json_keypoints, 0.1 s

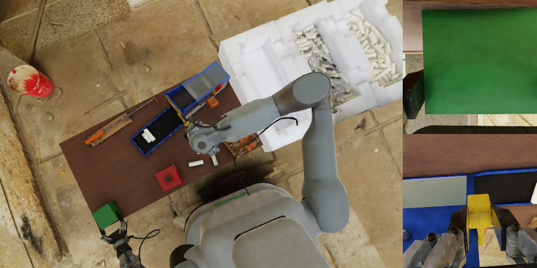R 422 50 358, 32 10 -94, -31 95 -1, 24. L 182 567 216, 91 21 -37, -22 97 0, 91. Camera 275 58 1493, 8 -4 -100, -38 -92 0
{"right": {"points": [383.0, 38.3, 470.8, 428.7, 29.1, 358.0, 415.0, 71.0, 357.7]}, "left": {"points": [72.9, 541.7, 259.7, 169.3, 620.9, 215.6, 194.1, 512.3, 215.7]}}

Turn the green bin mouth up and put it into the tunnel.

{"right": {"points": [383.0, 38.3, 470.7, 424.9, 40.5, 357.9, 418.7, 59.6, 357.7]}, "left": {"points": [72.4, 539.4, 258.8, 173.0, 599.1, 214.5, 189.1, 530.1, 214.6]}}
